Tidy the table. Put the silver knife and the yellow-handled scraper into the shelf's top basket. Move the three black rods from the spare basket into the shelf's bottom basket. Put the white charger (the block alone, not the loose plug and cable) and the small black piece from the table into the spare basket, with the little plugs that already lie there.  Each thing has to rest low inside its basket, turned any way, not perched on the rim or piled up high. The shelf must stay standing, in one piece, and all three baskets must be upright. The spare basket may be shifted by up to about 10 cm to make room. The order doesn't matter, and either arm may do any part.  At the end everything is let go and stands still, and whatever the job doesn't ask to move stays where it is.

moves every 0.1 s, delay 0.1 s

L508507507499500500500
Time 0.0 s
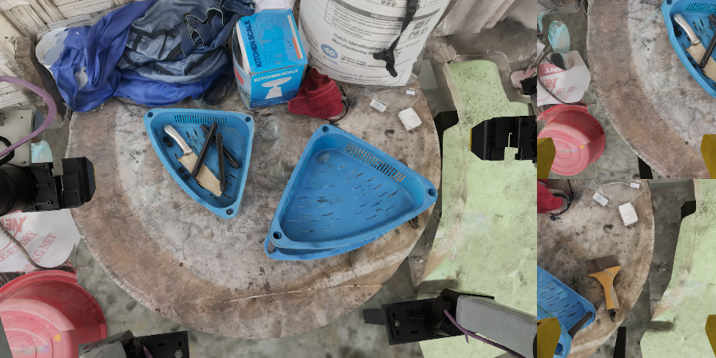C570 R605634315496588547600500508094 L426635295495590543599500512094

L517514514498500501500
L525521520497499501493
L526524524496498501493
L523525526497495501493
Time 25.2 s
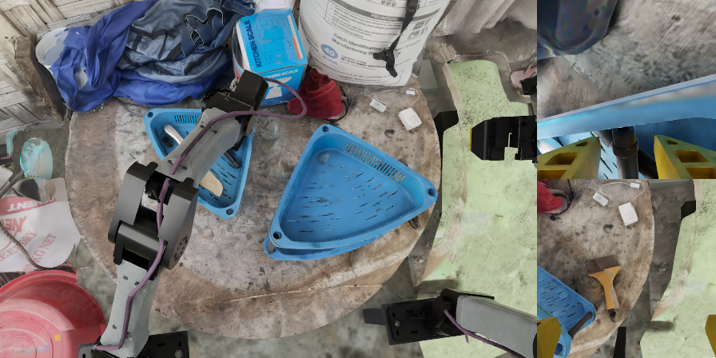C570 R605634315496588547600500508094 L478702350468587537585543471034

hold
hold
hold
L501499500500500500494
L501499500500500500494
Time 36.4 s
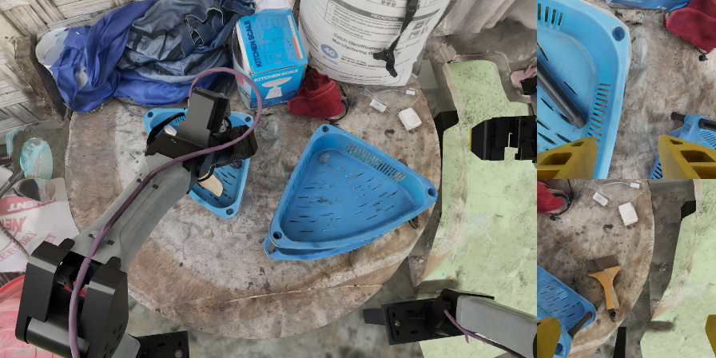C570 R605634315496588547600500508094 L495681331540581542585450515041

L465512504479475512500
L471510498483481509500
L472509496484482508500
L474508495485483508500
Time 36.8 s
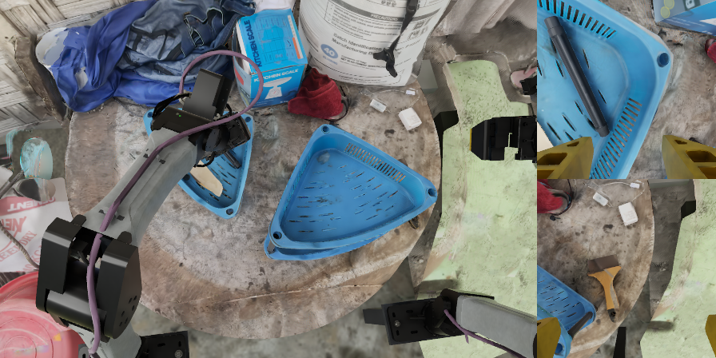C570 R605634315496588547600500508094 L489683335525590536585461536044

L475506498486483508500
L478505497488486506500
L479505494489487506505
L480505494489488506505
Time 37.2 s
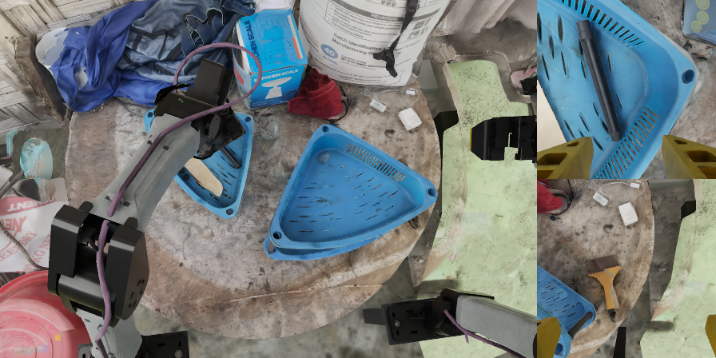C570 R605634315496588547600500508094 L485685336517594531582469548045

L480504496489488506500
L480504497489487506500
L479504496489487506500
L481503493491489505500
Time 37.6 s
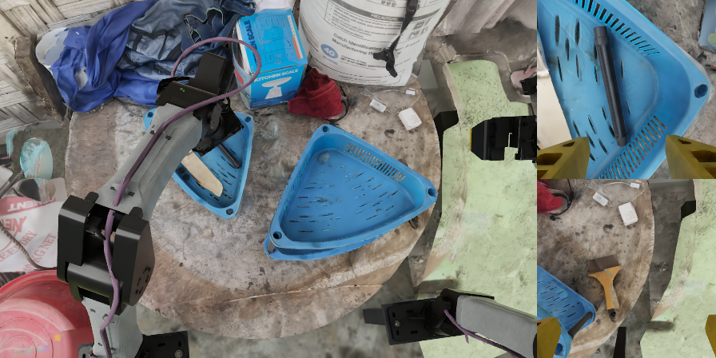C570 R605634315496588547600500508094 L483685338511596526579476556049

L484503491492492505500
L486502490493494504500
L488501492495495503500
L489501494495495502500
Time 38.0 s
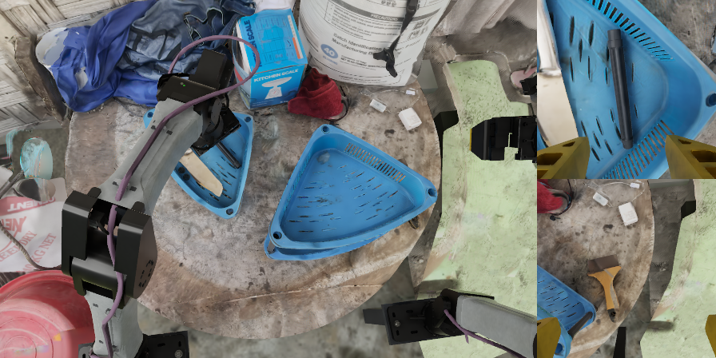C570 R605634315496588547600500508094 L482686338509597524578479559049

L489501494495495502500
L490501495496495502500
L493501496497497502500
L497501497
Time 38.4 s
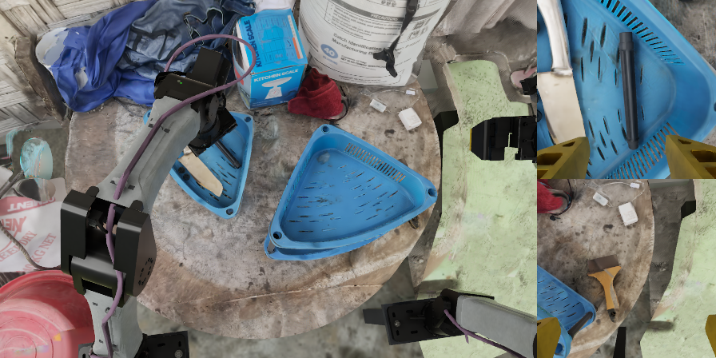C570 R605634315496588547600500508094 L479686337506598521575482563049

hold
hold
hold
hold
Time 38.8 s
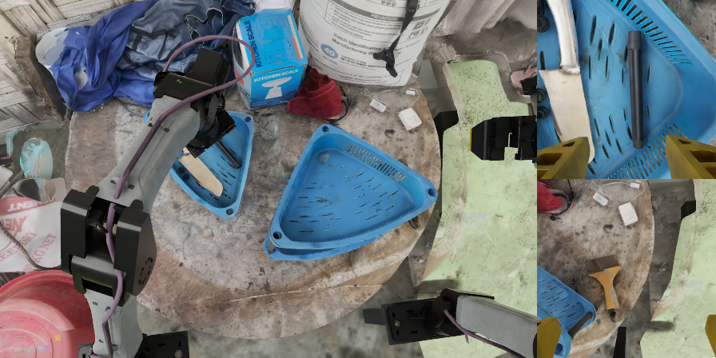C570 R605634315496588547600500508094 L479686336505598520575483564049

hold
L499509509504500496494
L497518517507499492494
L495529522509499490488
L496531524509499489488
L502521521509501491488
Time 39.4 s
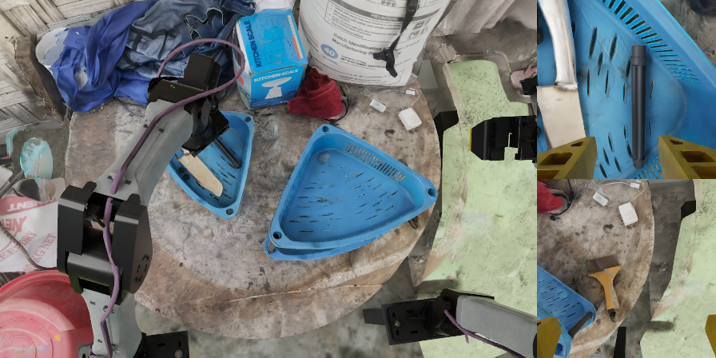C570 R605634315496588547600500508094 L475693340509597524571477566034

L507518519507503493491
L508517514506503495495
L506519511504503496500
L504516506502503497500
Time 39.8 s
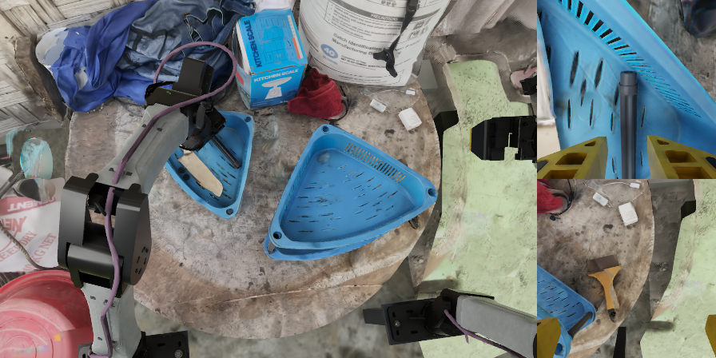C570 R605634315496588547600500508094 L476697344513595529570470565025

L503514505502503497500
L503512504502503498500
L503513503501503498500
L503515502501503498500
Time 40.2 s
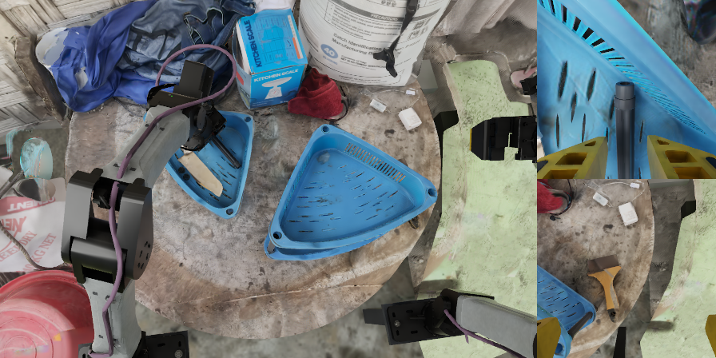C570 R605634315496588547600500508094 L476701346514594531570469565025

L503515501500503498500
L502514501501503498500
L502511501501503499500
L502509500501503499500
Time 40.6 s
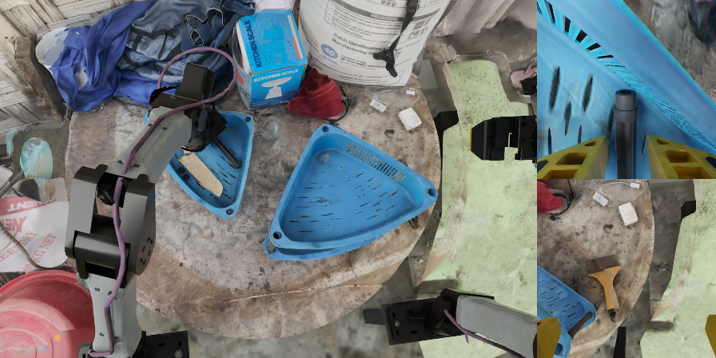C570 R605634315496588547600500508094 L477704347515594531570468564025

L502507499500503499500
L502506499500503499500
L502505499500503499500
L502504499500503499500
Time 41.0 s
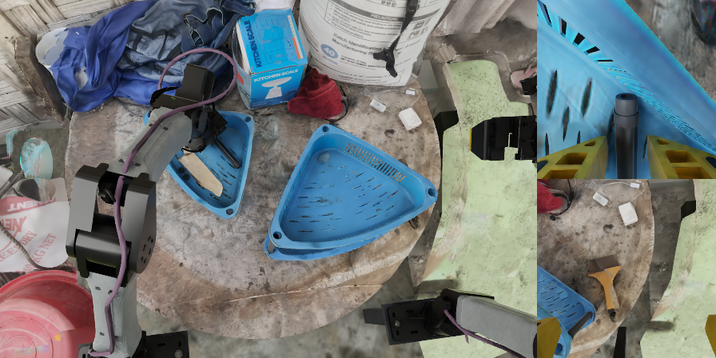C570 R605634315496588547600500508094 L477705347515594530570468564025

L502504499
L501503498
L500503498
hold
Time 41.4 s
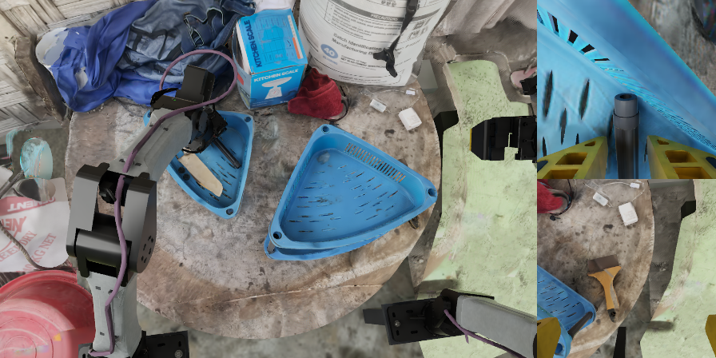C570 R605634315496588547600500508094 L477705347516594530571468563025

hold
hold
hold
L500501500500500500494
L500501500500500500494
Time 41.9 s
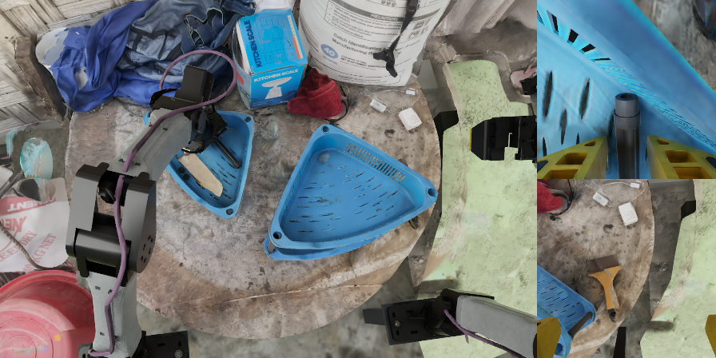C570 R605634315496588547600500508094 L477705347516594530571468562024

L500500500500500500488
L501500500500500500489
L501499500500500500491
L500500499500500500493
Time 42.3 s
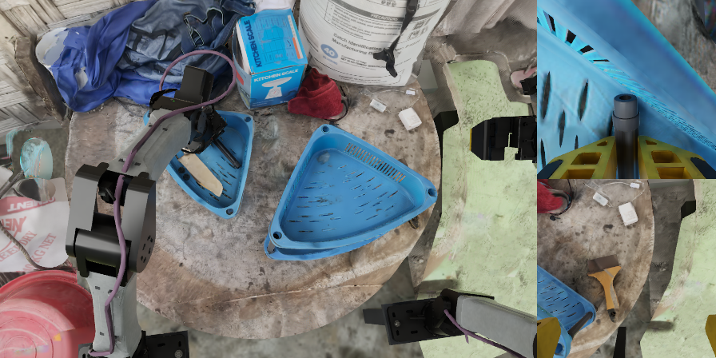C570 R605634315496588547600500508094 L477706347517594531571467562012

L500500499500500500495
L500500499500500500495
L496488493500500500504
L492477488
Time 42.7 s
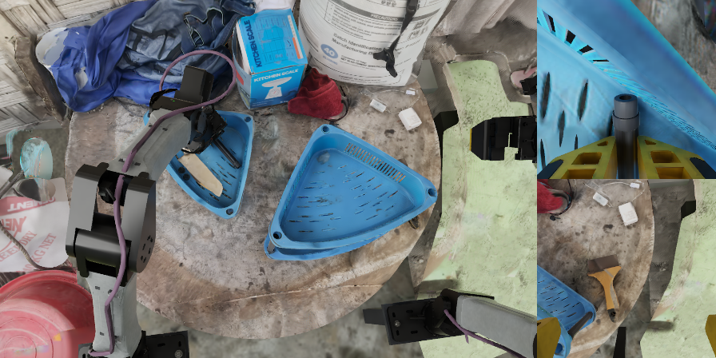C570 R605634315496588547600500508094 L477706347517594531571467562012

L488465482
L485453480
L490445481503503499500
L496444479505506497500
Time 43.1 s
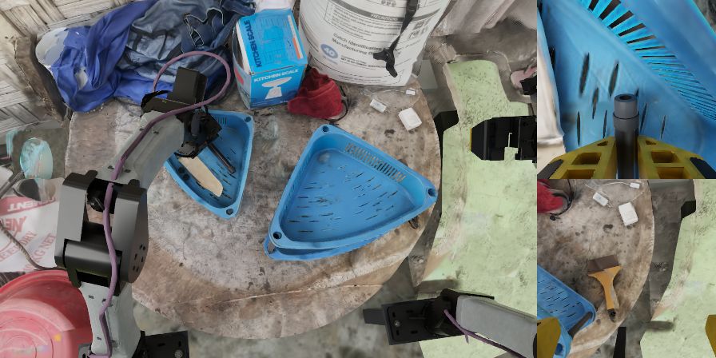C570 R605634315496588547600500508094 L474700342516594529571469563012

L510456475506513494500
L521467472507518492500
L531475474508522490500
L537477479511524488500
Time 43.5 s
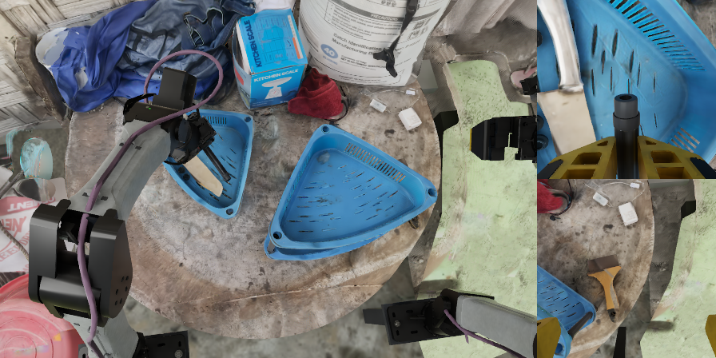C570 R605634315496588547600500508094 L474691334523593529576464555012

L543475483514526487500
L545473484515526486500
L545471486516526486500
L545470486516526485500
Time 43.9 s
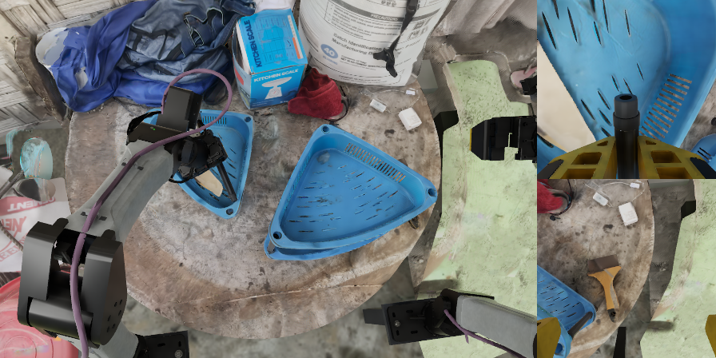C570 R605634315496588547600500508094 L484691326538588527582454535012

L545471485516526485500
L545471484516527485500
L534473490513520488500
L532472491513518488500
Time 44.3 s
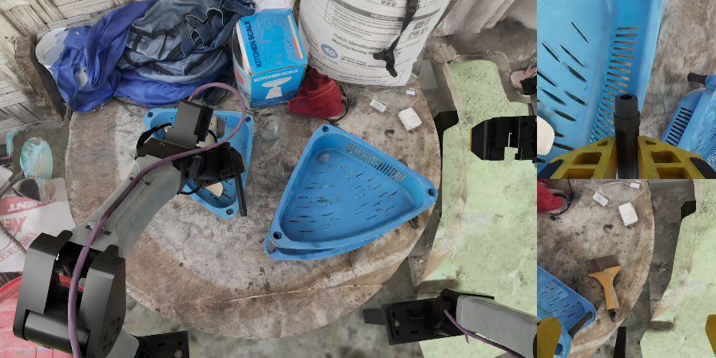C570 R605634315496588547600500508094 L494689320554581523581443512012

L529473491513517488500
L529474489512517489500
L524475493511513490500
L522475495510512491500
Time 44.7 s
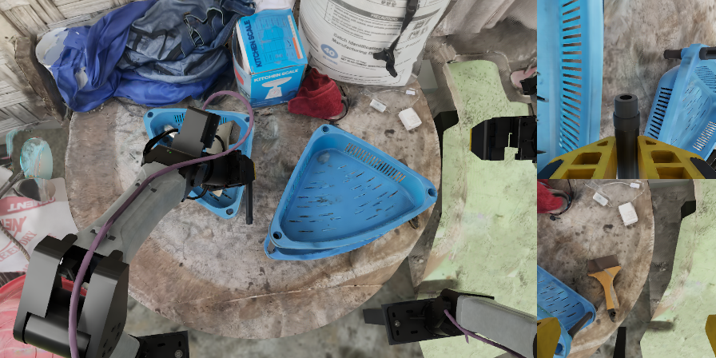C570 R605634315496588547600500508094 L501688317562576519578437498012

L520476495509511492500
L520476495509510492500
L519476495509510492500
L517477495508509492500
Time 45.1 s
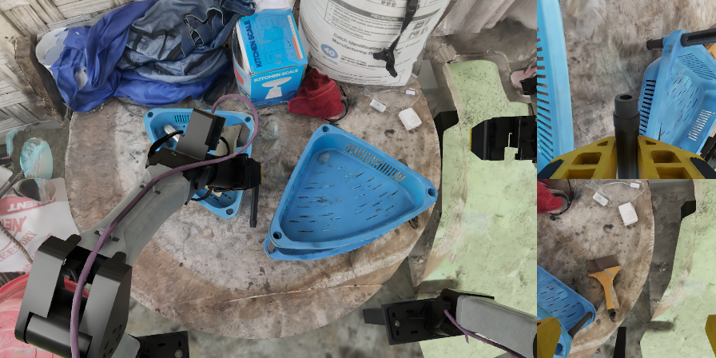C570 R605634315496588547600500508094 L504687315567573516575434490012

L516477495508509492500
L517478494508509493500
L516479495508508493500
L513479497507506494500
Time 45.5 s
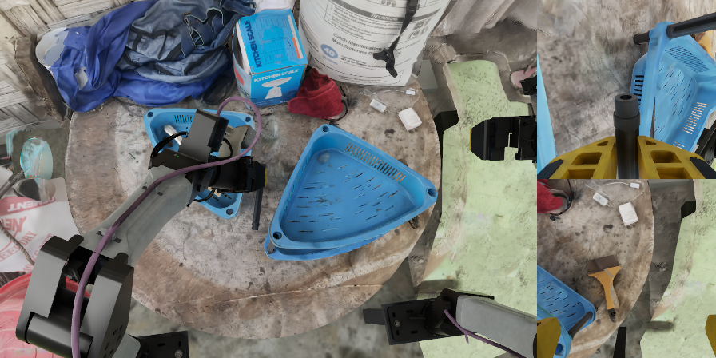C570 R605634315496588547600500508094 L507686313570571514572432484012

L510480499506504494500
L509479500506503495500
L508480500506503495500
L508480500506503495500
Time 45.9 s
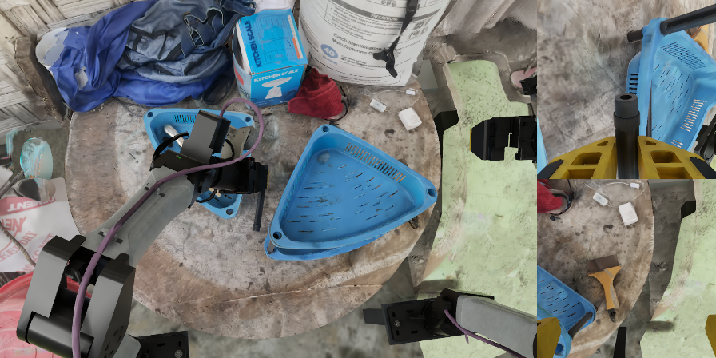C570 R605634315496588547600500508094 L508686313571570513571432482012

L507482500505503496500
L505487500503502497500
L503494500
L501498501
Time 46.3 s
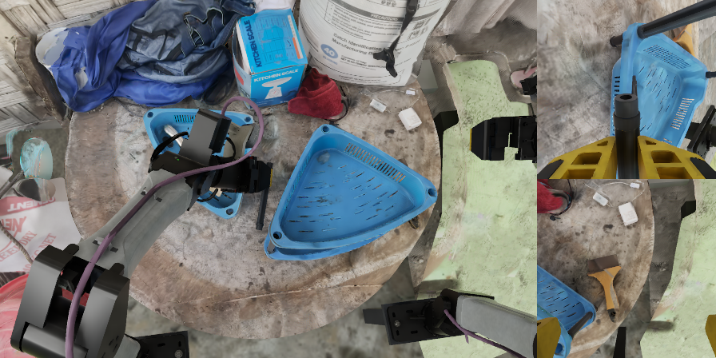C570 R605634315496588547600500508094 L510682313573566514568430477012

L501498502
L501499502
L500499502
L500499502
L500499502
L500499502
L500499502
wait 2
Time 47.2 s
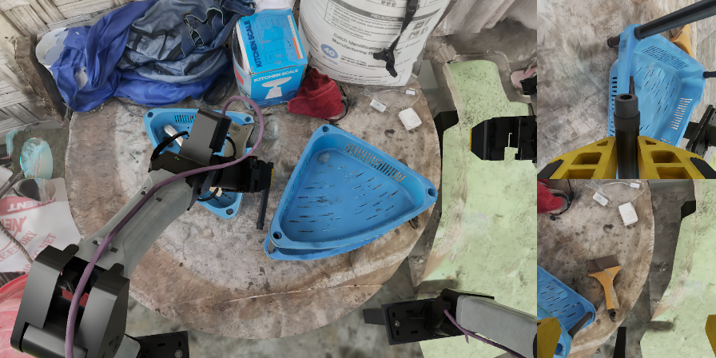C570 R605634315496588547600500508094 L510681313574566514567430477012

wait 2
L509506497505495498500
L518510493511490495500
L524515489515486494500
L524511494516484492500
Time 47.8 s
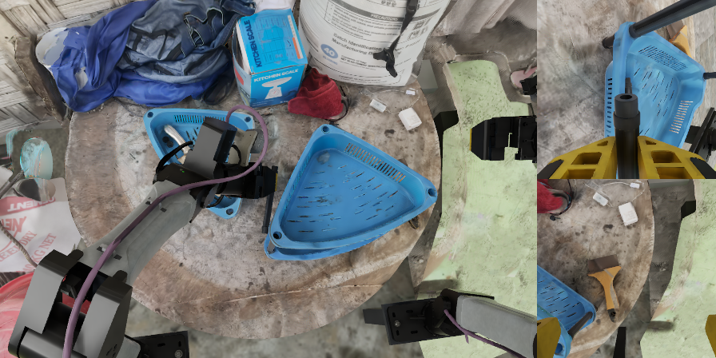C570 R605634315496588547600500508094 L513684309575564518566430475012

L518501508516483492500
L514497512518488492500
L511499510517494493500
L509500507517497494500
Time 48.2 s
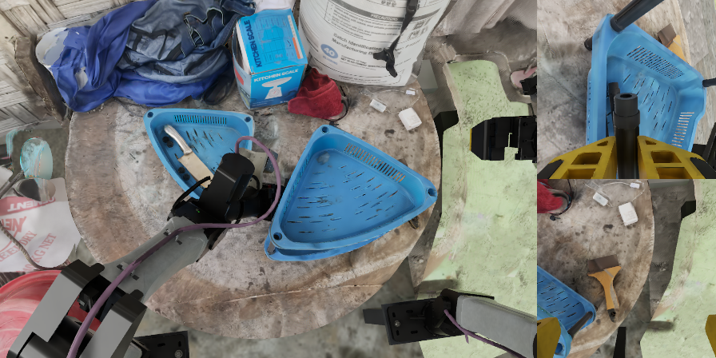C570 R605634315496588547600500508094 L520687306576555533564430469012

L505503506511498496500
L504507503511502498500
L504508501512505499500
L503511498512508500500
